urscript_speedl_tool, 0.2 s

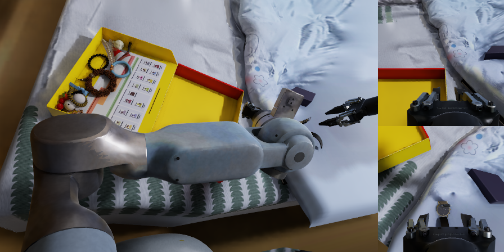R 666 519 394, -20 96 18, 66 0 75, 62. L 392 525 382, 29 66 70, 95 -10 -30, 29. Camera 718, 31 84 45, 94 -35 0

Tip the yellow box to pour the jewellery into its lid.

halt
